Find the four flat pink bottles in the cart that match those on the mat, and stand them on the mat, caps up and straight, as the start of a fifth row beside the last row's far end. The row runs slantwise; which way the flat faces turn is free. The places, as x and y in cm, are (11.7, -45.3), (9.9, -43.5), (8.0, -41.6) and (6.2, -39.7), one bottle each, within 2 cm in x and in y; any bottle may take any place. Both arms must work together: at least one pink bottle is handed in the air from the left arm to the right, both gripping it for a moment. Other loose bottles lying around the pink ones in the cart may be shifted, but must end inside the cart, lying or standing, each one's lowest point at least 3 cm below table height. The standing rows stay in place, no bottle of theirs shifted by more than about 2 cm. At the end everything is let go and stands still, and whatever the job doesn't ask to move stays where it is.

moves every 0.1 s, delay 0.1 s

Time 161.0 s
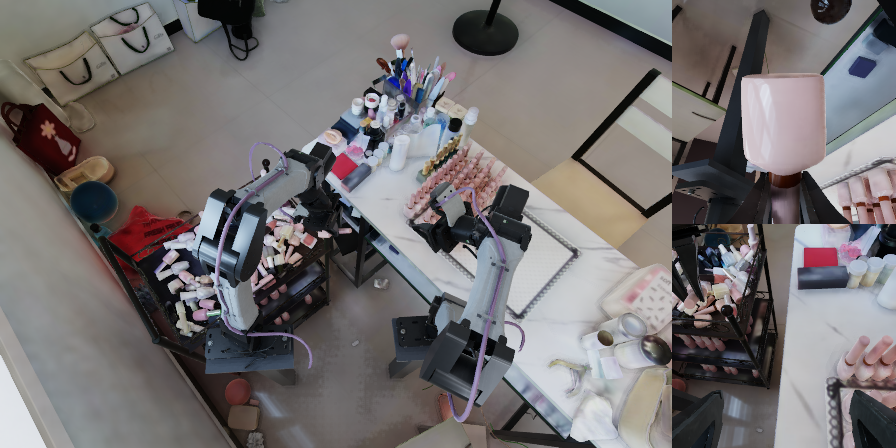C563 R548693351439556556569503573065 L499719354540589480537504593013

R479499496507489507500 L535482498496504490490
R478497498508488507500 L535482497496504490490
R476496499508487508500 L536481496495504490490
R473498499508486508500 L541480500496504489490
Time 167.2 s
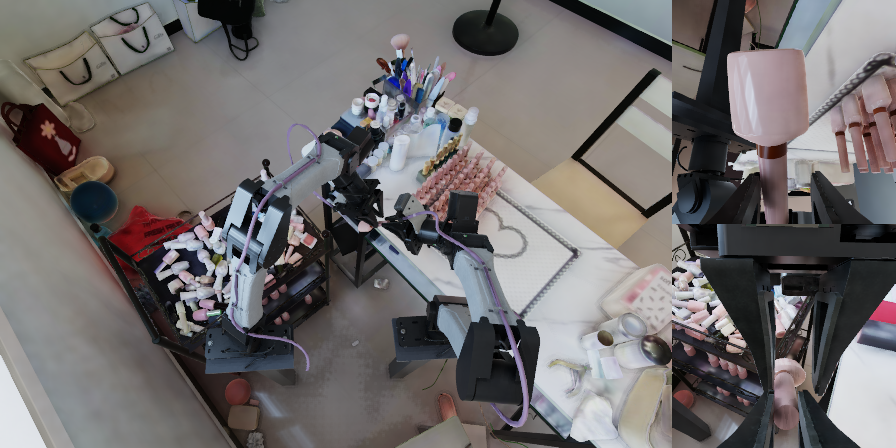C563 R527702353419541543546498589011 L524707356554579471550498587025

R516476499495511500490 L470510503506515506500
R523465500493516499490 L466520502506517508500
R520471499493515500490 L471523501504514508500
R524477499489517500490 L470527500505515508500
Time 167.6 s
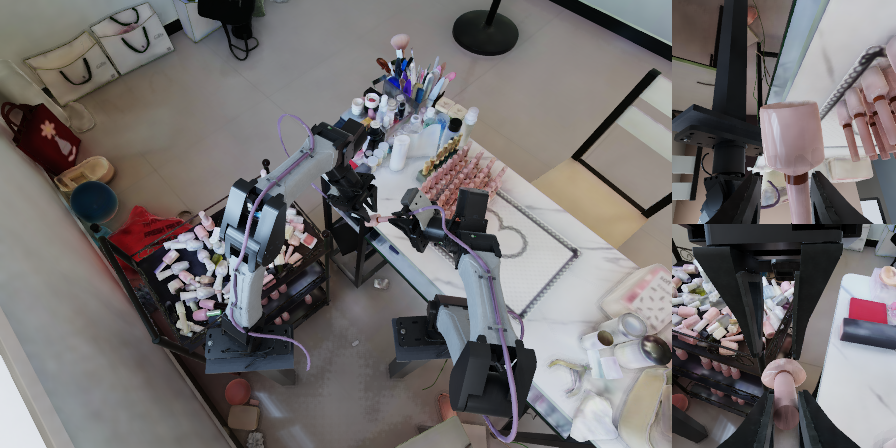C563 R531694353424542550554497584011 L518705357550581470559492580025

R530484499484519501490 L468530501505516508500
R527487501486517501490 L471528500504513508500
R530491506487517501490 L469530499504513509500
R533499508486517501490 L468531499504514509500
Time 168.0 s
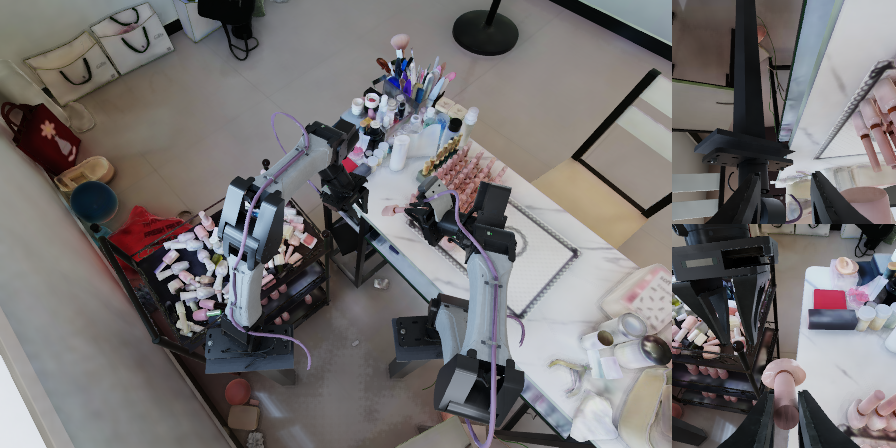C563 R539686353434546559567500575011 L513707358546584470567489573025

R533500510488516501490 L471529498504513509500
R536499514489517500490 L470528500505514508500
R537499514490517500490 L468528500505515508500
R535498514491516500490 L470527500505514507500
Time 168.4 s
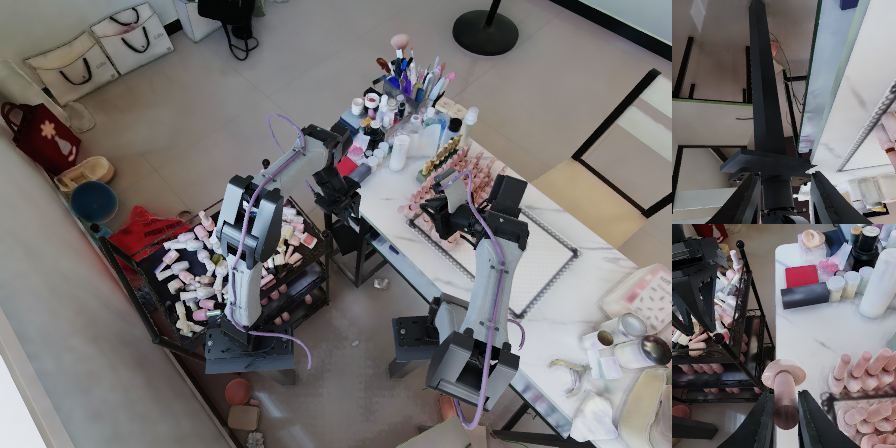C563 R548687356443554562577509563011 L508712358540587470575488566025

R538497516492518499490 L469526502506514507500
R540499517491519499490 L469526502507515507500
R537498515492518499490 L472524502506514507500
R540497517492519499490 L470523503507515507500
